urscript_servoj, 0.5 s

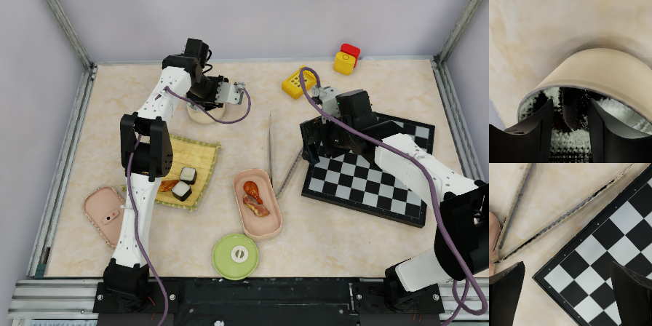R joints 21 86 60 -23 -9 -2, 344 -145 126, 54 39 -75, 47 -88 -11, 86. L joints -13 150 139 -56 16 90, 579 159 35, 29 -36 -89, -90 22 -38, 34. Camera -160 15 960, 48 3 -88, 1 -100 -4
servoj([0.3696, 1.4956, 1.0447, -0.4040, -0.1553, -0.0314]) # right
rq_move(0) # right
servoj([-0.2298, 2.6240, 2.4267, -0.9792, 0.2856, 1.5755]) # left
rq_move(153) # left

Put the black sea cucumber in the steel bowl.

servoj([-0.2279, 2.5454, 2.3876, -1.0210, 0.2924, 1.5786]) # left
rq_move(156) # left
